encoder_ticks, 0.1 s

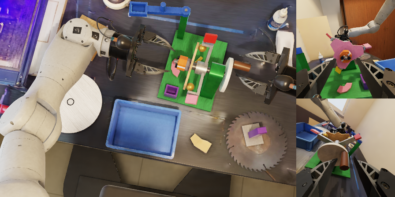R joints -74 -44 77 -77 19 -29 72, 454 -186 161, 28 90 -33, 86 -9 49, 51. L joints 50 -70 -48 -38 -42 -31 -87, 448 4 130, -9 -100 0, -99 9 -15, 63. Camera 107 1 1068, 23 4 -97, 18 -98 0
1209,1547,2923,1173,2264,1722,2864,51,2619,1247,1507,1618,1566,1693,1058,63

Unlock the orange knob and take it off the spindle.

1215,1559,2902,1175,2275,1717,2851,50,2615,1234,1512,1624,1573,1692,1064,62
